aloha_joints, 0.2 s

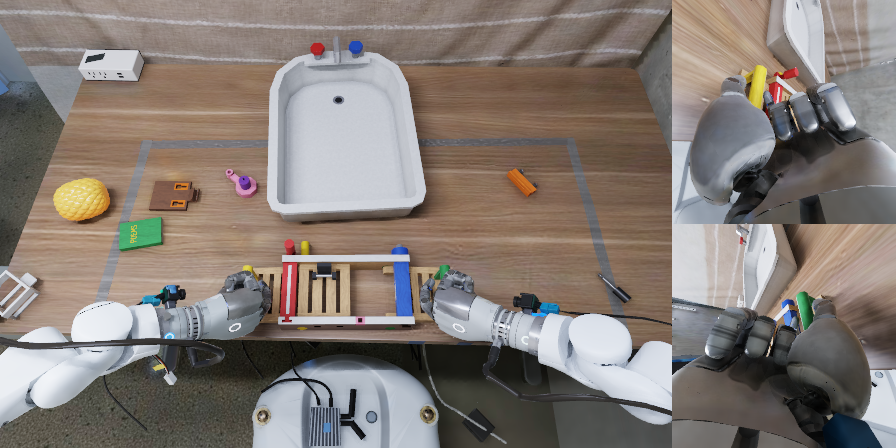R joints -82 -87 -9 -127 -112 6 -16, 430 -186 72, 88 -1 -47, -1 -100 -1, 34, tips -51 -140 234, -47 -182 234, -20 -142 134, 1 -143 131, 21 -149 123. L joints 54 88 35 -127 113 -8 21, 435 183 67, 88 0 -47, -1 -100 -2, 34, tips -67 144 219, -66 187 220, -32 149 122, -11 150 120, 9 156 112. Camera 158 9 845, 46 1 -89, -1 -100 -1
[0.950, 1.539, 0.607, -2.216, 1.977, -0.146, 0.361, 0.36, -0.067, 0.144, 0.219, -0.066, 0.187, 0.220, -0.032, 0.149, 0.122, -0.011, 0.150, 0.120, 0.009, 0.156, 0.112, -1.426, -1.525, -0.164, -2.209, -1.947, 0.099, -0.282, 0.36, -0.051, -0.140, 0.234, -0.047, -0.182, 0.234, -0.020, -0.142, 0.134, 0.001, -0.143, 0.131, 0.021, -0.149, 0.123]

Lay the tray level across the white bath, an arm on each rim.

[0.947, 1.534, 0.606, -2.214, 1.978, -0.151, 0.361, 0.38, -0.067, 0.144, 0.219, -0.066, 0.187, 0.220, -0.032, 0.149, 0.122, -0.011, 0.151, 0.120, 0.009, 0.156, 0.112, -1.452, -1.491, -0.123, -2.208, -1.967, 0.130, -0.292, 0.38, -0.051, -0.140, 0.234, -0.047, -0.181, 0.234, -0.020, -0.142, 0.134, 0.001, -0.143, 0.131, 0.021, -0.149, 0.123]
